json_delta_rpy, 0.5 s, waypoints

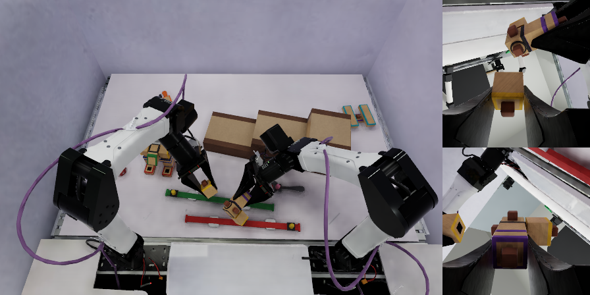R 141 -5 123, -39 79 -47, -46 -61 -65, 31. L 150 81 184, -44 -55 -71, 45 -82 35, 31. Camera -110 32 836, 51 2 -86, 1 -100 -2

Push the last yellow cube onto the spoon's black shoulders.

{"right": {"position": {"x": -1.5, "y": 3.9, "z": 13.3}, "rotation": {"roll": 2.0, "pitch": 1.4, "yaw": 1.1}, "grip": 0.00}, "left": {"position": {"x": -9.1, "y": -13.0, "z": -1.7}, "rotation": {"roll": -1.3, "pitch": 2.5, "yaw": 1.8}, "grip": 0.00}}
